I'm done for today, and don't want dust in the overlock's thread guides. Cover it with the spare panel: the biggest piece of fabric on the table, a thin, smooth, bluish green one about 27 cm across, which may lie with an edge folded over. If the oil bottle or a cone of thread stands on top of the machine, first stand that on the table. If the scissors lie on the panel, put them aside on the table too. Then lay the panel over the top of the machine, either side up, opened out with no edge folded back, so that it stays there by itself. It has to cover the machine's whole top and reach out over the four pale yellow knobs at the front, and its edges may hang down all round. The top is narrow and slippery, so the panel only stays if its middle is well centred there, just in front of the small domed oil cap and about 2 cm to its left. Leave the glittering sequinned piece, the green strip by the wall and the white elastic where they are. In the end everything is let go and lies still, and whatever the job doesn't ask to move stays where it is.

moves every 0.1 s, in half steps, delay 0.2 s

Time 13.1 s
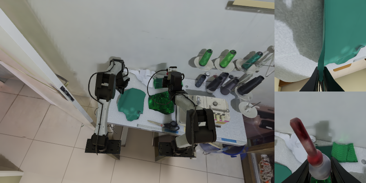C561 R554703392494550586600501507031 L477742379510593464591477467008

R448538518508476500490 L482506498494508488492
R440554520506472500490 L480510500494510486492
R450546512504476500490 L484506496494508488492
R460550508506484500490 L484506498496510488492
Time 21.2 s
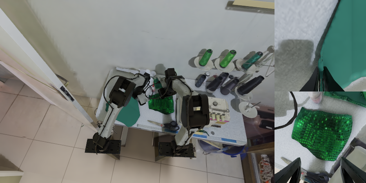C561 R553726367493598518592500539062 L502757377482598496420482442008

L506486510508502500492
L506492508506502500492
L504498502
hold
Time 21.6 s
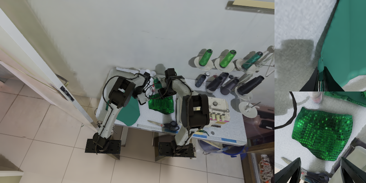C561 R553726367493598518592500539062 L503755378482598499419485443008

L500502498
L498500498
hold
hold
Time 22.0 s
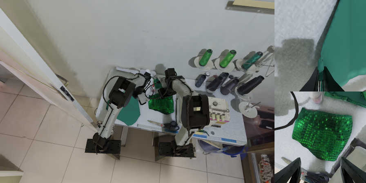C561 R553726367492598518592500539062 L503755378482598500419485443008

hold
hold
R500500500500500500468 L498500500500500500522
R500500498500500500468 L498500500500500500522
R500500498500500500483 L500500500500500500517
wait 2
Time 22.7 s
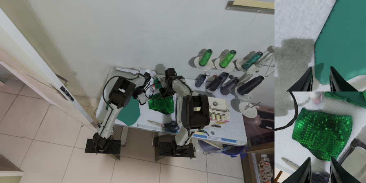C561 R553726367492598518592500539030 L503755378482598500419485443029

hold
hold
hold
R478508506496498498500 L498470500
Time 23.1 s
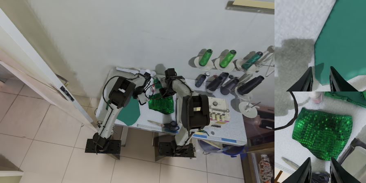C561 R553726367492598518592500539030 L503755378482598500419485443029

R454516510494496498500 L498440500
R450518514494496496500 L498430498
R442528516490496494500 L478432482500492498500
R444532516488498492500 L458446464498484496500
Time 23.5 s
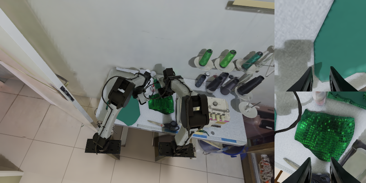C561 R549726368492598518591500541030 L503751378482598501419486443029

R450530514490498492500 L448464452496482498500
R450532510488498492500 L438484448496476496500
R450532510488498490500 L438500448498472492500
R444536514488498490500 L436508442498468488500
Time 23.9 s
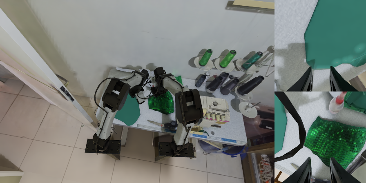C561 R539729370491598515589501545030 L498741373483599502421488440029

R460530508488498490500 L460508466502474488500
R462532504488500490500 L464506472504474486500
R460532506488500490500 L462508470506474486500
R448536508486498490500 L448510452502470486500
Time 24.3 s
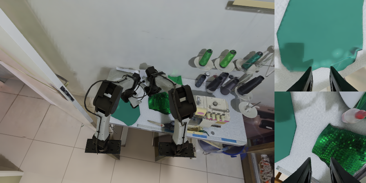C561 R529732373492599512588501548030 L486740364485599498428488431029

R458534502488498490500 L462506468502474488500
R460536500488498490500 L464506470504474486500
R460536502486498488500 L462508466504474486500
R452538508486496488500 L450510452502472486500
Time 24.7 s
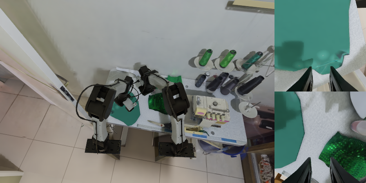C561 R520734375493599509587501550030 L478741356488599498436491423029

R462536502488496488500 L462508466502476488500
R472534494488498488500 L472508476502480488500
R480532492488500488500 L478508480502482488500
R480532498488500488500 L478508476500482488500
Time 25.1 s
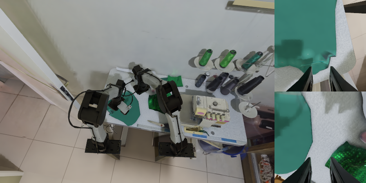C561 R512737377494600507585502552030 L469741349492600499445495417029

R482532496490498488500 L480506478500484490500
R488532492490498488500 L488506484500488490500
R494530490490500488500 L492508486500490492500
R496528492490500490500 L492508488498490492500
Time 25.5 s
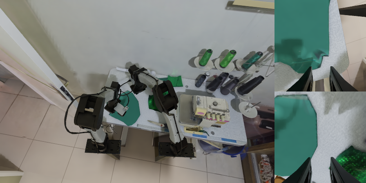C561 R507738379495600505585502553030 L464741346495600500452497413029

R496528494490500490500 L492508488498492492500
R496530492490500490500 L492508488498492492500
R494530492492498490500 L494508486498492492500
R498528488492498490500 L498506490498494492500
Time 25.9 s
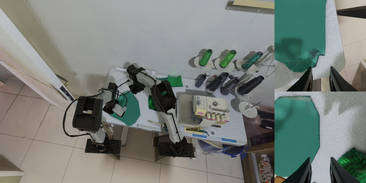C561 R505739379496600503584502554030 L462741344496600500455498411029

R502526490492500490500 L502506494498496494500
R506524492492500490500 L504506498498498494500
R506526492494500490500 L506508498498498494500
R508526490494500490500 L506508498498498494500
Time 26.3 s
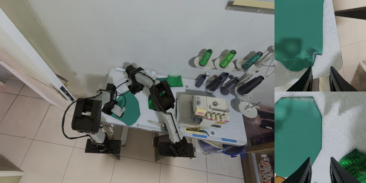C561 R503739379496600503584502554030 L460741342497600500457499410029

R508528490494500490500 L506508498498498494500
R508524492494500492500 L504506496
R506514494496500494500 L502506496
L502506498
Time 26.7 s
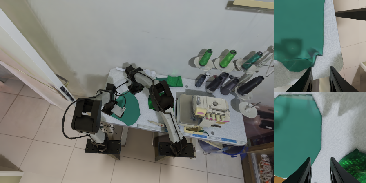C561 R504742378499600501584501554030 L461741343498600500458499409029

R500494502 L502504498
R498496502 L500504498
hold
hold
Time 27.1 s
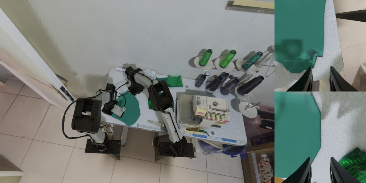C561 R504743378501600499584500554030 L461741342500600500458500409029

hold
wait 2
R496524502 L498526500
R496548502500502502500 L496552500
R494568502 L496570502500502500500
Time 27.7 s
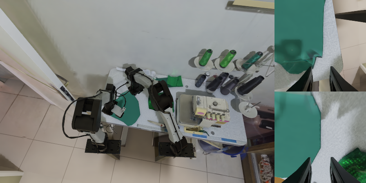C561 R504743378501600500584500554030 L461742342500600499458499409029

R496578496 L496564508
R496572496 L498550520508504500500
R496550498 L500528522510502500500
R496538502 L500524520510502500500
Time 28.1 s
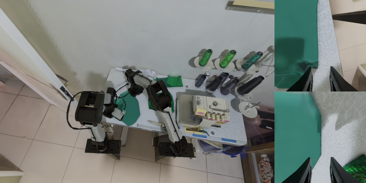C561 R504750378501600499584500554030 L460752340499600495457495410029

R496536500 L498522514508502500500
R498538498500502500500 L498524508
R500540494 L496522506
R502540492 L498520508
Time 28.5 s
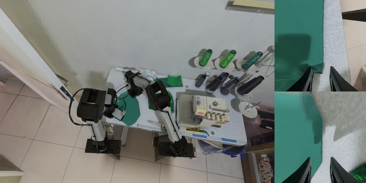C561 R503754379500600501584500554030 L460757342500600498457498410029

R502536492 L498520506
R502536494 L498520504
R502534494 L498516502
R504528494 L498510504
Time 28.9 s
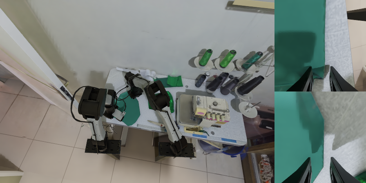C561 R503758378500600500585500553030 L460760342500600498456498410029

R504522494 L498506504
R504518494 L498504504
R504518492 L498504504
R504518492 L498504504
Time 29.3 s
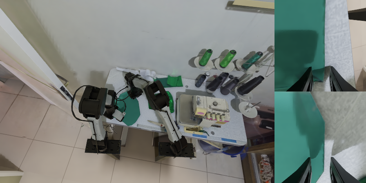C561 R503759378500600501585500553030 L460761342500600498456498410029

R504518492 L498504502
R502512496 L498504500
R502506498 L498504500
R502504498 L496504500
R502504498 L498504500
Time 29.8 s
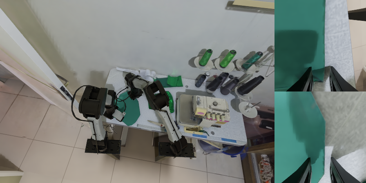C561 R503761378500600500585500553030 L460761342500600498456498410029

R502504496 L498504500
R502504496 L498504500
R502502496 L496504500
R502502496 L498504500
R502502496 L498504500
L498504500
R502502498498500500470 L498504500500500502470
R502502498498500500470 L498504500500500502470
R506504500500502498488 L496506496498500502489
R502504498498502500493 L498504500500500500492
R502502498498502500493 L498504500500500500492
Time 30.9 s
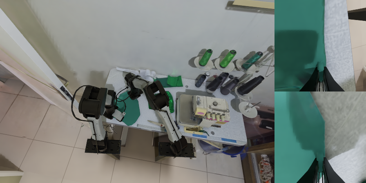C561 R503761378501600501585499553008 L460761342500600498456498410008

R502502498498502500493 L498504500500500500492
L498504500
L498504500
L498504500
hold
L498504500
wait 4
R498486496512498494493 L502496502504500508492
R494472494528498488493 L504488506508502516492
R492458488538496486493 L508472512514506520492
R482444488546492486493 L510460516520508522492
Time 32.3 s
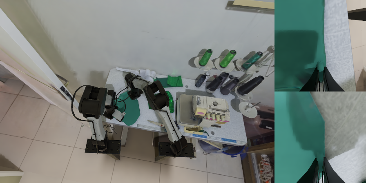C561 R504761378502600502585497552008 L460761342499600499455498410008

R470432492542488494493 L512446524528508516492
R462418498538486502493 L512434540536508510492
R462396504532482508493 L516414554542512502492
R466380500526482512493 L522400556544514498492
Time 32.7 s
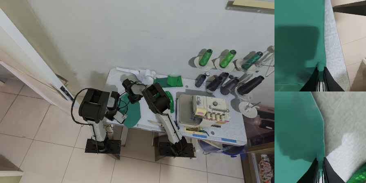C561 R506759373513598518584480550008 L461757339491600502451497413008

R482356498522490514493 L526376552540518496492
R504340496520498512493 L528362534530520498492
R528326496518506508493 L526356518518518500492
R540320494516510508493 L528352508512518502492
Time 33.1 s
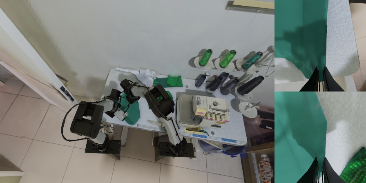C561 R503748371508596526584480551008 L465743346494597523444516419008

R548322492514512506493 L526354498508518502492
R554324490514514506493 L524356490506518502492
R538366494512508504493 L512400486502512504492
R524406498512504502493 L502444484500506504492
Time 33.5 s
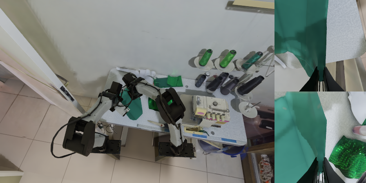C561 R507727369505595530587481545008 L471720350499595532436524427008

R514440500510500500493 L494480482
R508452506510500500493 L496486490
R504450510514498502493 L498482498
R502450514514498502493 L500480502506498502492
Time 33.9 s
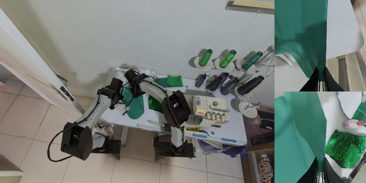C561 R510718367506596529589481542008 L472713348500595531433523429008

R502452514514498504493 L500480504506498502492
R500458514514498504493 L500482506506498500492
R498472512510498502493 L500488506
R498490510 L498494502
